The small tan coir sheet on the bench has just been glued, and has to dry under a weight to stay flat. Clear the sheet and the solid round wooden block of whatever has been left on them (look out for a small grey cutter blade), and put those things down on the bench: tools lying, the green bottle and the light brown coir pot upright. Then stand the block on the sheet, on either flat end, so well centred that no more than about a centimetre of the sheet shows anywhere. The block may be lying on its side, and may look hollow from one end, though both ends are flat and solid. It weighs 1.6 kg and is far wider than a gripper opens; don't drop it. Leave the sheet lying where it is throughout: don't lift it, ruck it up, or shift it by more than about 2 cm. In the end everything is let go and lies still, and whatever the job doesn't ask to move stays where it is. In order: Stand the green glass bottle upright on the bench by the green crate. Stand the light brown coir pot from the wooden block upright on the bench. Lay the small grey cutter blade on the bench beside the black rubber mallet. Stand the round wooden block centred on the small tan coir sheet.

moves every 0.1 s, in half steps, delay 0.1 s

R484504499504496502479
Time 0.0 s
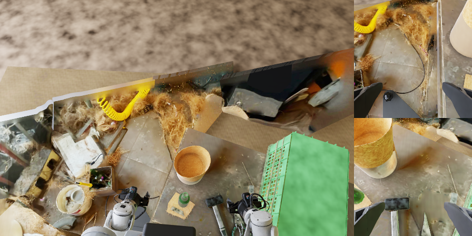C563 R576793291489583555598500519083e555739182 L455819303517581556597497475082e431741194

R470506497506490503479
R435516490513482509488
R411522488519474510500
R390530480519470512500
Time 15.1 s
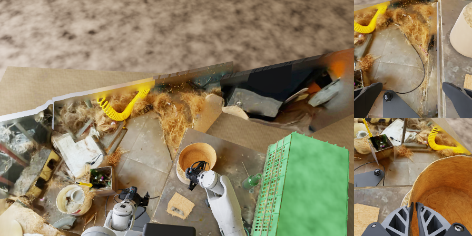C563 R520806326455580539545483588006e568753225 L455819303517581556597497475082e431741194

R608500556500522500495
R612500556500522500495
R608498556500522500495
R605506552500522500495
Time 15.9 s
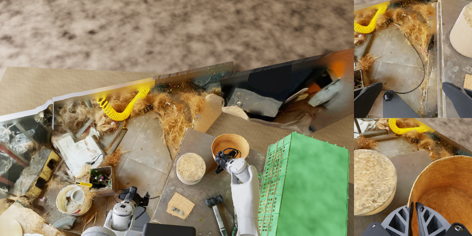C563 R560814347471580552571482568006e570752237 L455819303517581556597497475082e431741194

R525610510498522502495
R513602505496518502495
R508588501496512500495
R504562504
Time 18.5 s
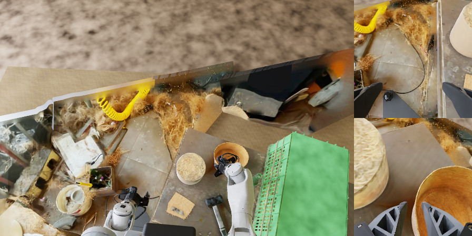C563 R563831344476584548575484564023e566753239 L455819303517581556597497475082e431741194

R421488409487482495510
R417498403487484493510
R408502400487484493505
R408502400487484493500
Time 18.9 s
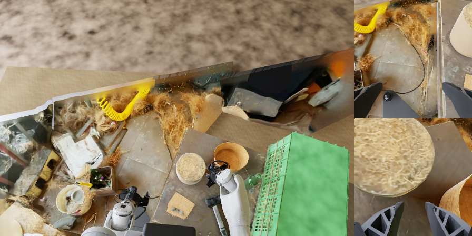C563 R549828327476589538567487573032e567754227 L455819303517581556597497475082e431741194

R406502400487484495500
R406502400486482495500
R411514404486482495500
R415528409487484495500
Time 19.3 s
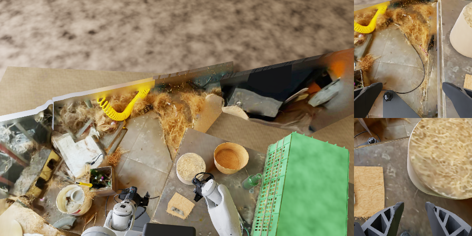C563 R529829306477594525556491582032e564753217 L455819303517581556597497475082e431741194

R422552413487486495500
R424568417485484493500
R432576420485484493500e449508489
R437572428487486495500e445508491
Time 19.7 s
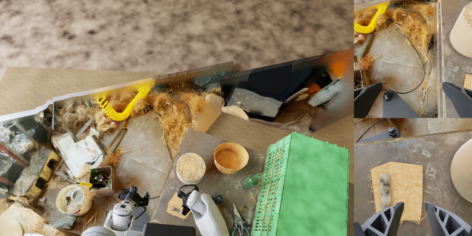C563 R516839292479596516548495588032e560754214 L455819303517581556597497475082e431741194

R453554444490492497500
R470538461492494497500
R488518483
R497506494
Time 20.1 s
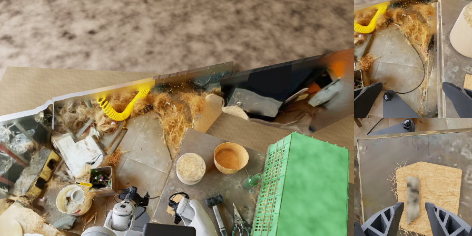C563 R507849282481598509542500591032e552755213 L455819303517581556597497475082e431741194

hold
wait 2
R502510500
R504520500
R504530500
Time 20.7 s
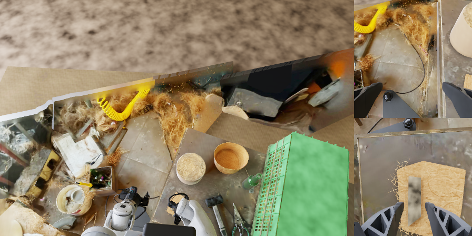C563 R507851282481598509542500591032e551755214 L455819303517581556597497475082e431741194

R502534502
R500526500
R500516502
R500508502
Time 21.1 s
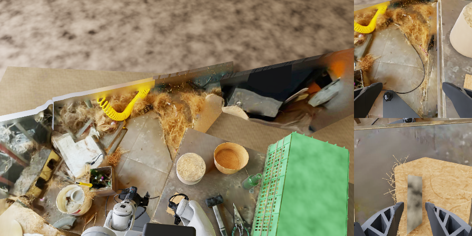C563 R508856282481598509542500591032e550756215 L455819303517581556597497475082e431741194

hold
hold
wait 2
R498502500498502500500
R496504500
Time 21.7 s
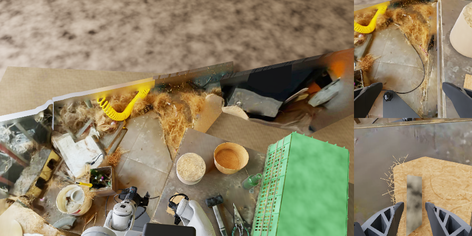C563 R508857282481598509542500591032e549756216 L455819303517581556597497475082e431741194

R498506500
R500508500
R500506500
R500504500
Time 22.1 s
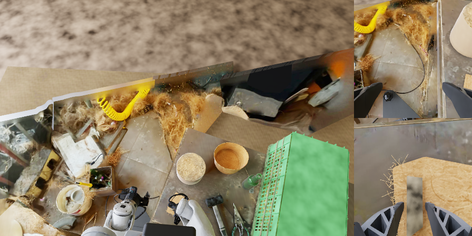C563 R507858282481598508542500591032e549756216 L455819303517581556597497475082e431741194

R500506500
R500504500
R500506500
R498506500
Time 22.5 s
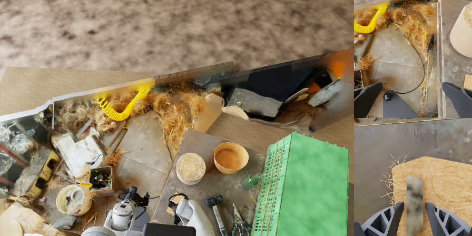C563 R507859282481598508542500591032e548756217 L455819303517581556597497475082e431741194

R500504500
R500504500
R500506500
R500506500
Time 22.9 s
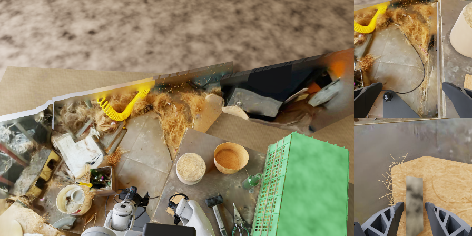C563 R507860282481598508542500591032e548756217 L455819303517581556597497475082e431741194

R500506500
R500500500
R500500500
R500498500
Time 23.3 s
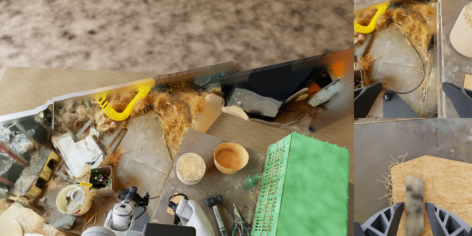C563 R507860283481598508543501590032e548756218 L455819303517581556597497475082e431741194

hold
hold
hold
hold
R502500498500500500468
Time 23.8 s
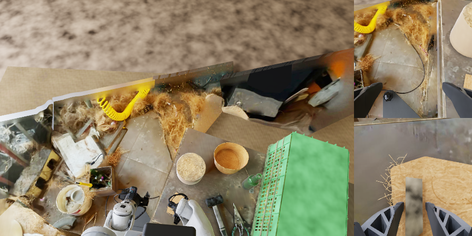C563 R507860283481598508543500590032e548756217 L455819303517581556597497475082e431741194

R502500498500500500468
R500494498500500500480
R500486498500500500480
R500484498500498500480
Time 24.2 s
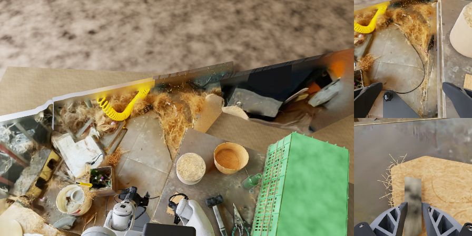C563 R507859283481598508543500590021e548756217 L455819303517581556597497475082e431741194

R500484498
R500490500
R498496500
hold
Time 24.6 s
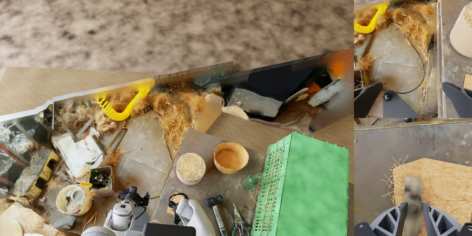C563 R507857283481598508542500591021e550756216 L455819303517581556597497475082e431741194

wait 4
R513498491
R527496483
R555494469
R575492459
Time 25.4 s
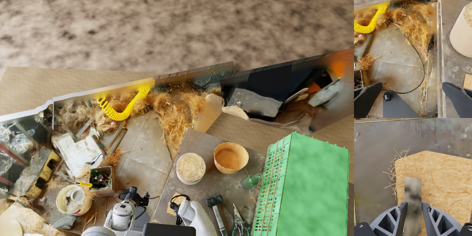C563 R511856280481598508542500591021e553755213 L455819303517581556597497475082e431741194

R593490447
R595488443
R593490445
R590494449
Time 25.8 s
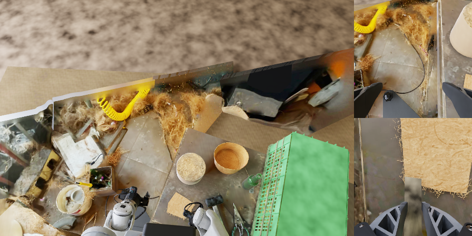C563 R529854270481598508542501591021e563750203 L455819303517581556597497475082e431741194

R567506464502502498490
R548516473
R521526484
R514534495
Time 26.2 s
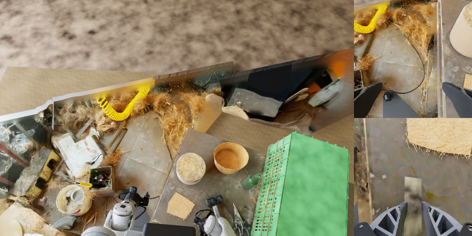C563 R540856263482598509542500591021e568746197 L455819303517581556597497475082e431741194

R502526502
R500518504
R498508504
R498502504
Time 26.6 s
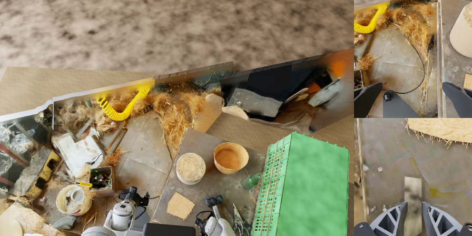C563 R541860262482598509542500591021e567747199 L455819303517581556597497475082e431741194

R498500504500500502518
R498500504500500502518
R500500504502500500515
hold
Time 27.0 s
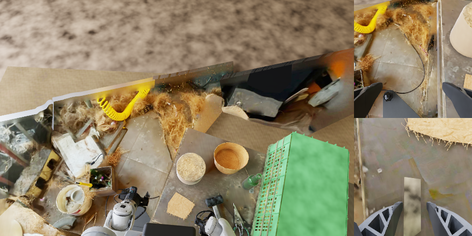C563 R541860263481598509542500591037e567747199 L455819303517581556597497475082e431741194

hold
hold
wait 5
R502488500502498502500 L509502509502508502460
R502474500504496504500 L518506516504516504460
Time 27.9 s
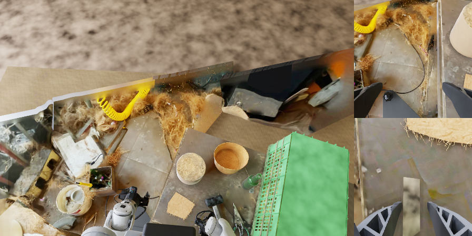C563 R541860263481598510542499591037e568746199 L455819304517581556597498474076e430742195

R509454509509490505500 L537512533509534507460
R510442521513486509500 L550516546511546509460
R515444557515486509500 L557518555513552513462
R518454581515484509500 L559522555513556513477
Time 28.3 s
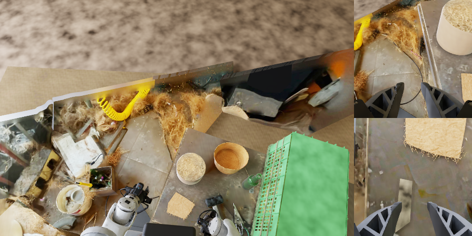C563 R542850267474595515534494594037e574743198 L465821313529578556584507446005e421746207

R521462613519484510463 L561522555513556513500
R526470624519484510463 L558522557513556513500
R526474626517484508476 L560522557513556513500
R526472626517484508500 L554524559515556515500
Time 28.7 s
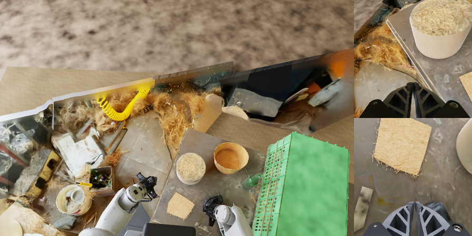C563 R545844287466591522524486596002e578745206 L477825322543576549558518421000e415749225

R524472626519484510500 L558524557515556513500
R526472626519484510500 L556524557513556513500
R526474624517484508500 L551522555513552513500
R526472626517486508500 L551520553513548513500
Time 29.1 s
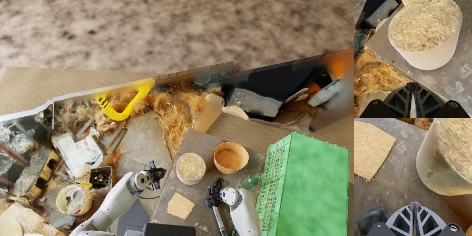C563 R550838315454584529512473596000e579748225 L491829336555575536516533407000e417750248

R521474619515486509500 L538518537509536511500
R520476611515488509500 L525512526505524508500
R514482581511492507500 L509508511500512504500
R511486555506494503500 L504502504
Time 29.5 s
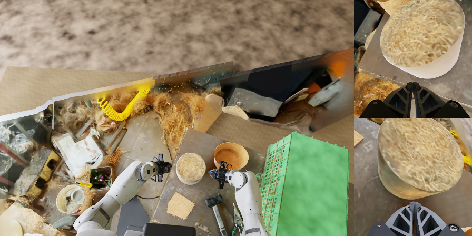C563 R553833334447578533506465593000e579747241 L496831341557577529496538407000e422749259

R506494526
R503498510
hold
hold
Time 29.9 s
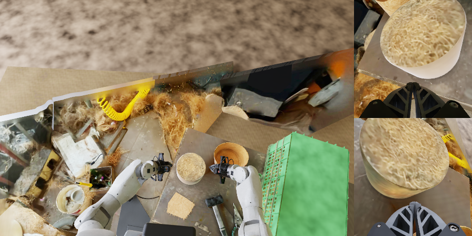C563 R554832338446577533504463593000e577746248 L497832341557577528495537407000e423750261

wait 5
R494512501 L508514499
R488524499 L514528499
R478534498 L526540496
R474538500 L530546497
R476524502 L526532498
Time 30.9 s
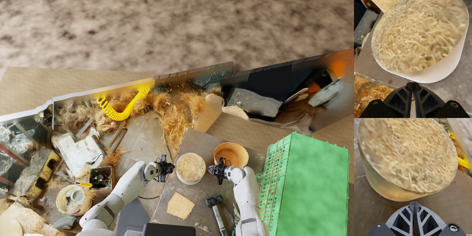C563 R551838338446577533504463593000e575747249 L501837340557577528495538407000e427750262

R484510501 L512516503
R494500505 L503504506
hold
hold
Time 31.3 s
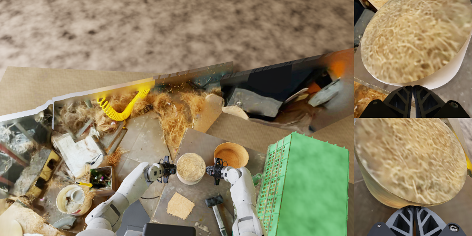C563 R548840339445577533504463593000e573747251 L504841340557577528495537407000e432751263

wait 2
R498500500 L504498502
R492500501 L510498499
R486500499 L514498499
R482498498 L522496498
R480496496 L528492495
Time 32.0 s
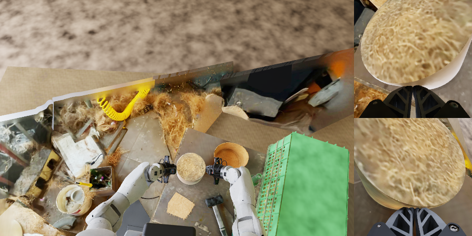C563 R547840339447578534505463593000e573748251 L504841341556578529496537407000e432751263

R476494496 L531488493
R471494495 L535486493501502494500
R469492495 L539484492501502494500
R466488497503498506500 L543480490501504494500
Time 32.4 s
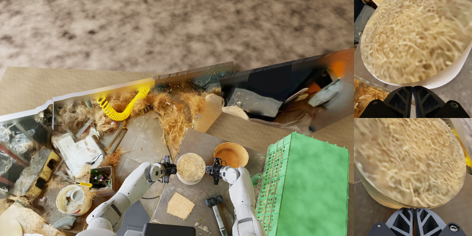C563 R547840339448579534505464593000e573748249 L504841341554579529496537407000e432751263

R462486500503496506500 L545478490501504492500
R460478500503496506500 L549470489501504492500
R458470504503496508500 L551462491501506492500
R456462506505494510500 L554452493501506490500
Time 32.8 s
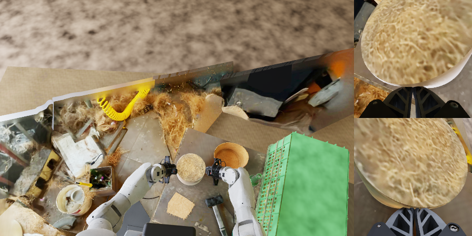C563 R547839337450580533505465594000e573749247 L504841340552580530497537407000e432751263

R457456512507496509500 L554444499503506488500
R459458512507496509500 L556442499505506487500
R457460510505496510500 L554444499503506488500
R457464510505496510500 L556448497503506486500
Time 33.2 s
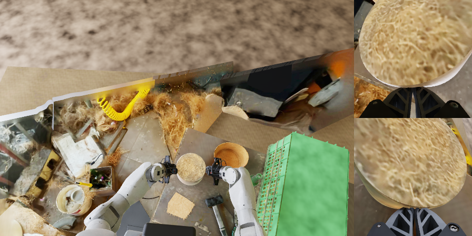C563 R547835337450580533505465594000e575749245 L504838340551581529496536407000e431751262

R457468510507494509500 L556452499505506486500
R457474508505494512500 L556458499505506487500
R457478508505496512500 L556462497503506488500
R457480510505496510500 L556464497503506488500
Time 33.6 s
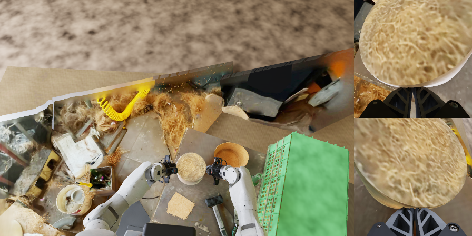C563 R547833337450580533505465594000e575749244 L504836340551581529497536407000e430751261

R457480510505496510500 L556464497503508486500
R455480510505494510500 L556464499505508486500
R455480510507494509500 L556464499505506487500
R455480510507494509500 L556464499503506488500
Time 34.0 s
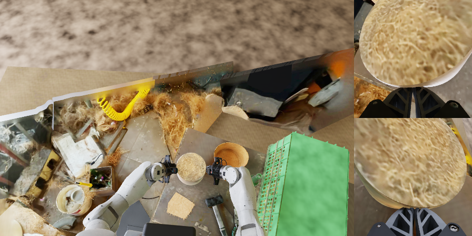C563 R547833337450580533506465594000e575749244 L504836340552581529496536407000e430751262

R455480508505494510500 L556464497503506488500
R455482508505494510500 L556464497503506488500
R455480508505494510500 L556464497505506486500
R455480510507494509500 L556466497505506486500
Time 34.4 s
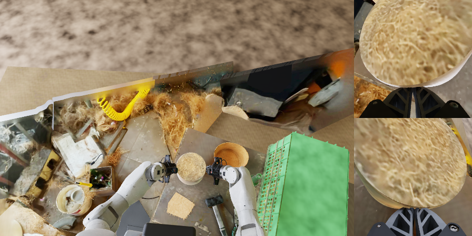C563 R547833337450580533505465594000e575749244 L504836340551581529497536407000e430751262

R455480510507494509500 L556466497503508488500
R455480508505494510500 L556464497503508488500
R454482506505494510500 L556464497503508488500
R457482508505494510500 L556466495503506486500
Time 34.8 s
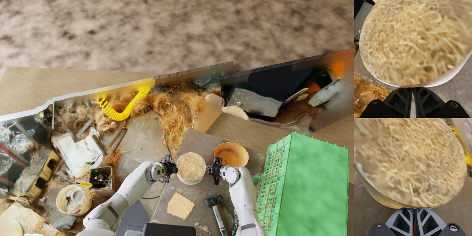C563 R547833337450580533505465594000e575749244 L504836340551581529497536407000e429751261

R454480504505494510500 L555466491505506486500
R452480498505494510500 L553466485505506486500
R448482485505494510500 L550464473503508488500
R445482475507494511500 L549462465503508488500
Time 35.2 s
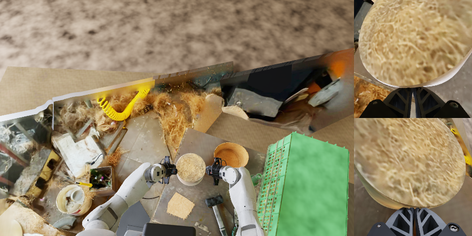C563 R546833335451581533505465594000e576749241 L503836338551581529497536407000e428751259

R442482461507496511500 L544462452505508486500
R439480451505496510500 L541462442505506486500
R436480444505494510500 L538464436503506488500
R438480441505494512500 L538462436505508487500
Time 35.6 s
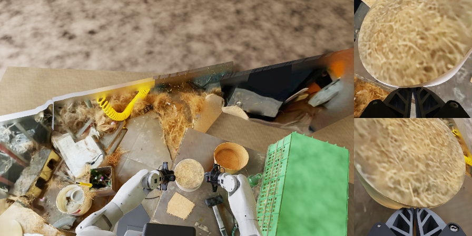C563 R543833325451580533505464593000e577749231 L500837327551581529497536407000e422752252

R438482437505494512500 L538462432505508486500
R436482436505494510500 L538464430503506486500
R436480436503494510500 L536464430503506486500
R436480436503494512500 L536464430503506486500
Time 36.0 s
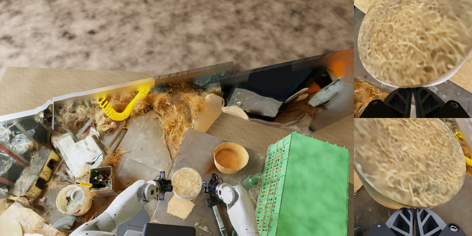C563 R540834314451580533505464593000e579748221 L496837316551581529496536407000e416751244

R438480436505496512500 L536464430503506486500
R438480434505496510500 L536464430503506486500
R438480437503494510500 L536466432503506486500
R438482439503494512500 L536466436503506486500
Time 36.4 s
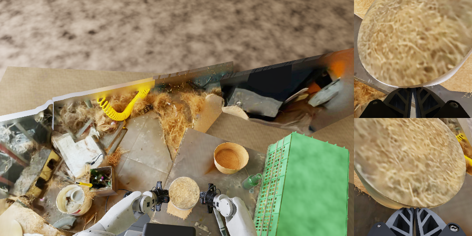C563 R536834300451580534505464593000e580746210 L493837303551581529496536407000e410748235

R441484451505494512500 L539468446503506486500
R444486457503494512500 L542472454503506486500
R447486471503496512500 L545474466503506486500
R450488479503496512500 L548474473503506486500
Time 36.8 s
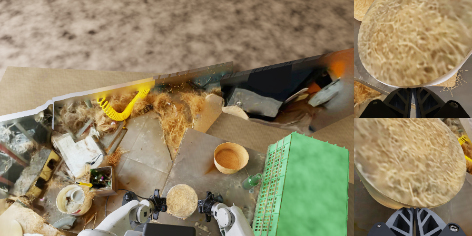C563 R533835291451580534505464593000e580743204 L490838293551581529496537407000e407745230

R453488488503494510500 L551474483503506486500
R451488496503494512500 L551474487501506486500
R452486498503494512500 L549472489501506486500
R454482498503496512500 L551470491501506486500
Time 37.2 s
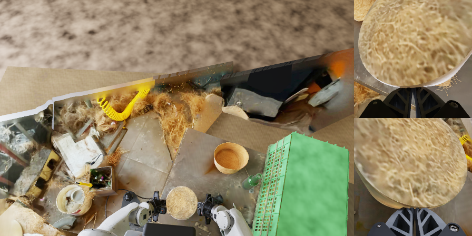C563 R533836289451581533505464593000e580743202 L490839292551581530496537407000e406745229

R454480500505496512500 L551470491501506486500
R454480500505494512500 L551470491501506486500
R452480500503494512500 L552470493503504486500
R452480500503494512500 L551470491503504486500
